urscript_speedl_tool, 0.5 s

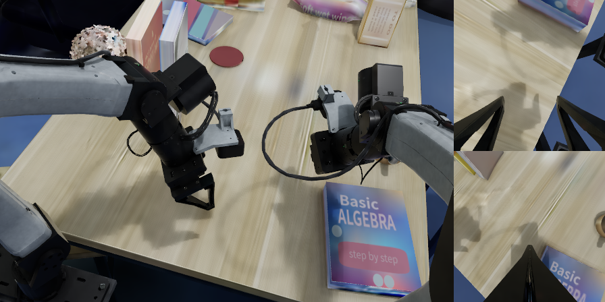R 204 576 512, -27 82 50, 93 9 36, 0. L 4 596 449, 46 89 -3, 23 -15 -96, 80. Camera 696, 6 75 66, 100 -8 0

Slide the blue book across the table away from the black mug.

speedl(in_tool([-0.079, 0.081, -0.033, 0.07, -0.22, -0.02]), a=5) # right
rq_move(255) # right
speedl(in_tool([0.071, 0.033, 0.053, -0.01, -0.09, 0.20]), a=5) # left
rq_move(51) # left
